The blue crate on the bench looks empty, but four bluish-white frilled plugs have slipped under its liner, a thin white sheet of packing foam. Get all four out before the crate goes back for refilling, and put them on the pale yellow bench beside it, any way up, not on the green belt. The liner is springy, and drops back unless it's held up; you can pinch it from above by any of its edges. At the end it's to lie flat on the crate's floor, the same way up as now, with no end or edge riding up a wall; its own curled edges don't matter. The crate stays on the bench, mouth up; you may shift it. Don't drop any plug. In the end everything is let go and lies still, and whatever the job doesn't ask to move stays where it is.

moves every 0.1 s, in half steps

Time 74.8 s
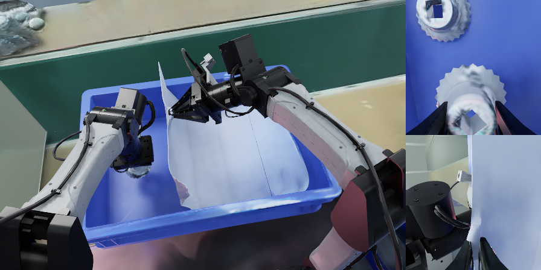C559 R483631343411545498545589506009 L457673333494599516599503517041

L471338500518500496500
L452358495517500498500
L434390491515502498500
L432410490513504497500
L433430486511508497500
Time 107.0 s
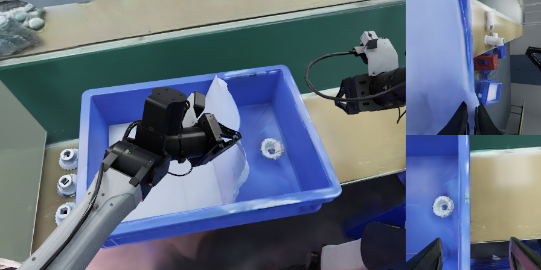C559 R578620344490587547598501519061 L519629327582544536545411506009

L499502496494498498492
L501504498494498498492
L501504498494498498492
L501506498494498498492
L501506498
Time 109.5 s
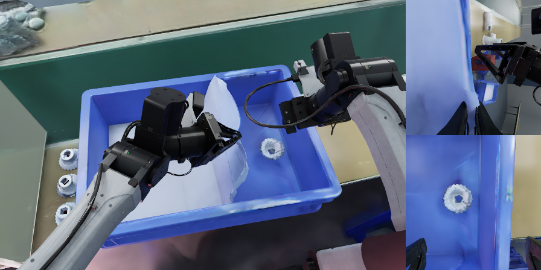C559 R558641344500595533598493521090 L519628327582543536543410509010

R457584499481508485500
R460588502481508485500
R467590501485508488500
R472590503489506489500
R481586501492506492500
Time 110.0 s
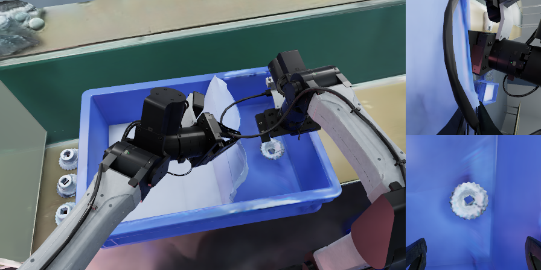C559 R550657346507597524597488519090 L519628327582543536543410509010

R487578501493504494500
R492568498495502495500
R495548495
R496542493
R497540495
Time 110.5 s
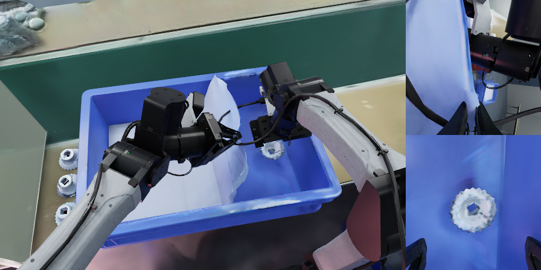C559 R549666348508597523598487518090 L519628327582543536543410509010

R499542496
R500540494
R500538494
R502536494
R502536494
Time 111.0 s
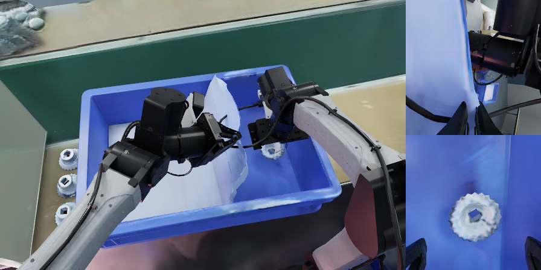C559 R549670349508597523598487518090 L519628327582543536543410509010

R502536494
R502530492
R503524490
R501518490
R501518490
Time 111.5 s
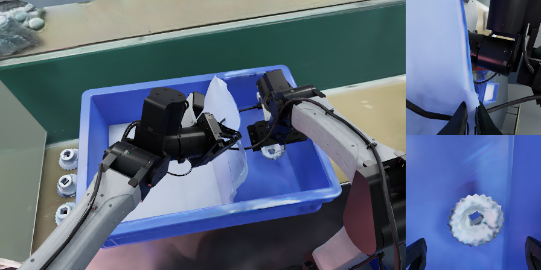C559 R549673349509597522598487518090 L519628327582543536543410509010

R502514492
R501508496
R499504498
hold
hold
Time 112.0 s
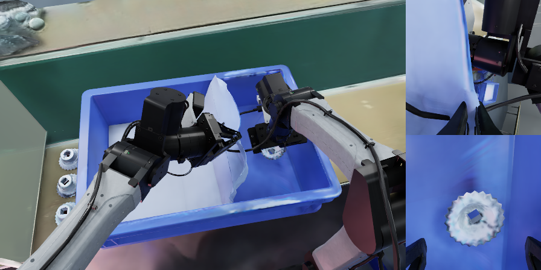C559 R549674348510597521597486518090 L519628327582544536543410509010

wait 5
R503522505
R506540508
R509548505
R510532501
R510524503
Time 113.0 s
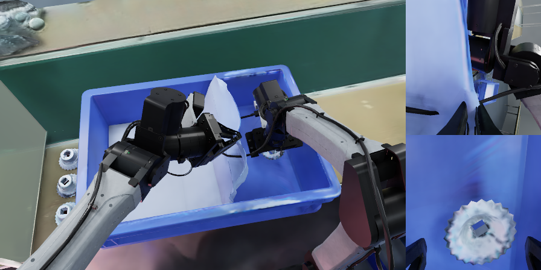C559 R549681349510597522597486519090 L519629327582544536544410509010

R509522506
R511526505
R514524502
R514520502
R514518504
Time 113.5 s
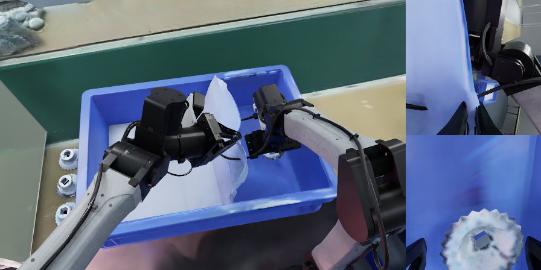C559 R549685350510597522597486519090 L519629327582544536544410509010

R512520503
R512518503
R512512501498502501495
R510508503498502501495
R510504503499502502492
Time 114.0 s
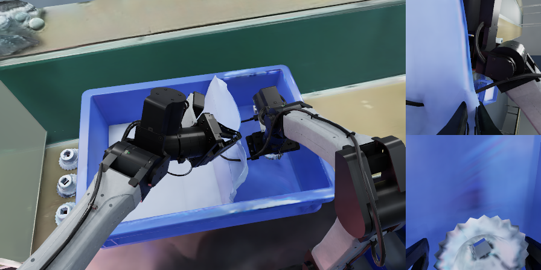C559 R550688350510597522597486519084 L519629327582544536544410509010

R508504502499502502492
R508502500498502501492
R508500500498502501492
R504500501498500501492
R500500500499500502492
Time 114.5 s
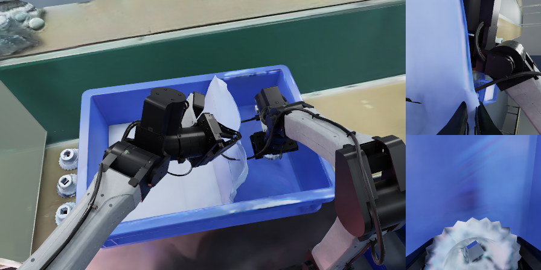C559 R551688351510597522597486518070 L519629327582544536544410509010

R498500499499500502492
R500500500499500502495
R499470498499500502495
R499440496500500500506
R497432503
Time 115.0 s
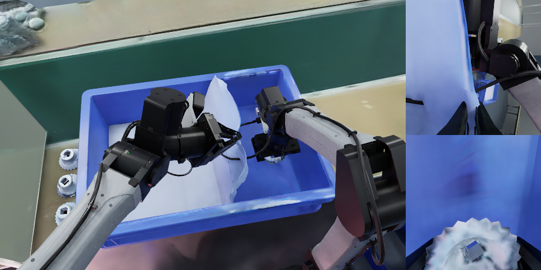C559 R551687347511598515597486519069 L519629327582544536544410509010

R493410519514500504500
R491392516515500504500
R492382514515500504500
R491404516517500505500
R492406514515500504500
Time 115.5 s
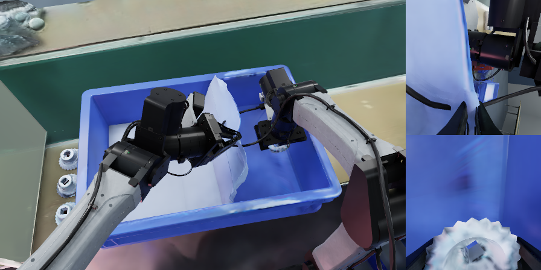C559 R551672348511598517597486519069 L519629327582544536544410509010

R495402505512500503500
R494388509514500504500
R493406511515500504500
R507408512515500504500
R523408508512500503500
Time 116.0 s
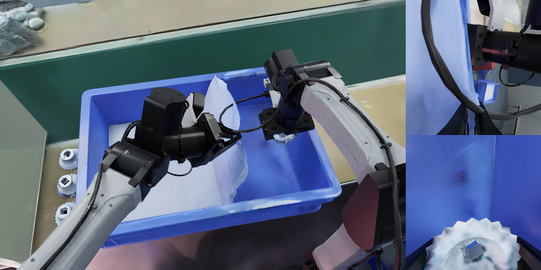C559 R552657347511598516597486519069 L519629327582544536544410509010

R532398513514500504500
R545410518514498504500
R557426519511496505500
R569448521507496504500 L524516504498500506492
R571464521507494504500 L545530508499500510492
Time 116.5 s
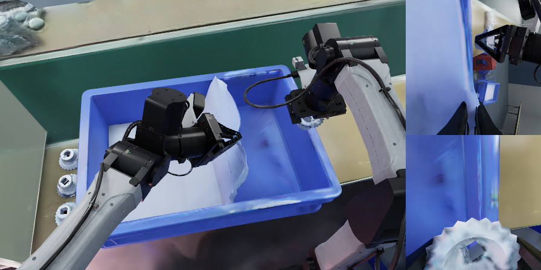C559 R564644349510598519598487515069 L519629327582544536544411509010

R569480523504492501500 L562540515498498516492
R569488523504492501500 L573536515500498516492
R570490525503492503500 L574526518500496515492
R572490524503492503500 L574524518503496513492
R569496527503492503500 L572528517502496515492
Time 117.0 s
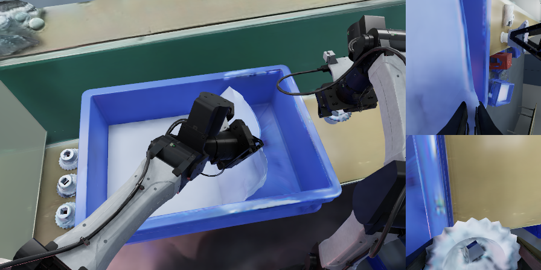C559 R583644354508598518598489514069 L534642330576556533555417512010

R567502526504490501500 L572532517502496517492
R561516527506490502500 L570534519504496518492
R559528528508492502500 L570534517504496516492
R543544524506492502500 L566536516504496516492
R531566515499494502500 L564538517506496518492
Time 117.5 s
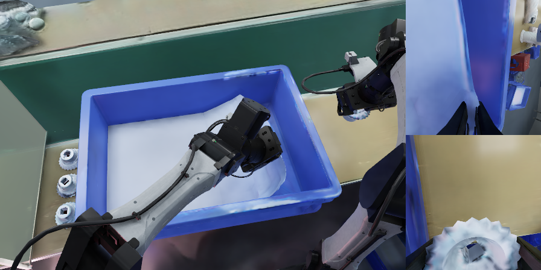C559 R596648358508597522598489515069 L546653332570565530564425514010

R516580510497494503500 L561542519506496518492
R506584508497496503500 L559544518506496518492
R499584504 L557546519507496519492
R495584503 L555544519510498517492
R493584502 L555544519509498519492
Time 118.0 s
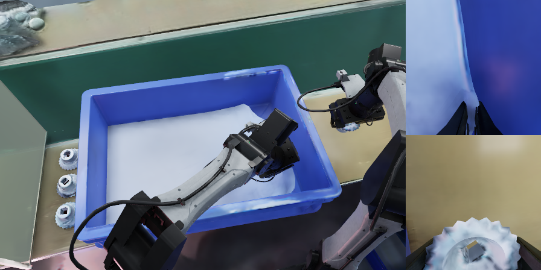C559 R599668361507597521598489517069 L557670333557577527576437519010

R493584502 L553544518509498519492
R492556500 L541518517513500512492
R492550500 L539514517514502510492
R492546506 L539506517514504510492
R491550504 L541512517514504510492
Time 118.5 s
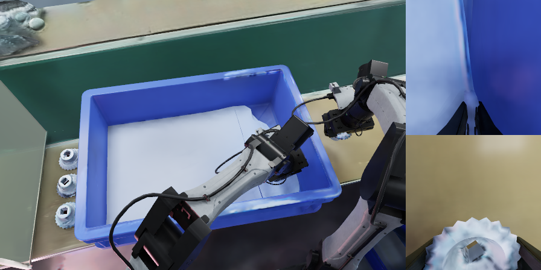C559 R599680362507597521598489518069 L562681334548584525582447522010

R490538499 L535504516515504506492
R489530501 L525496513514504504514
R490526506 L518490511512504501513
R491528504 L516490510514506502510
R490528499 L515492512514508502500
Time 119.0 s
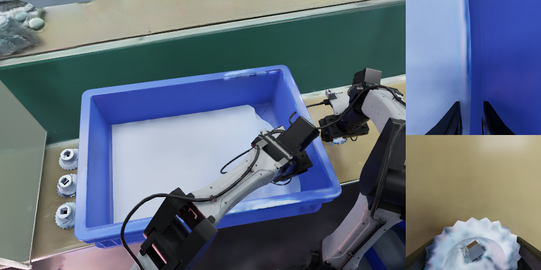C559 R599685362506598521598490518069 L564682334547585525582448523021

R491524502 L515490512516508502500
R491522502 L514492510514508502500
R491522504 L511492507512508501500
R489520501 L509492506508506500500
R491514502 L505494503506504500500
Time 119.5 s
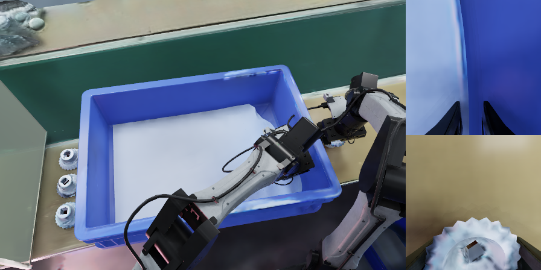C559 R599689362506598520598490518069 L565682335546584528584448518021

R491510502 L503494503
R491506502 L501494502
R491506502
R491506502
R491504502
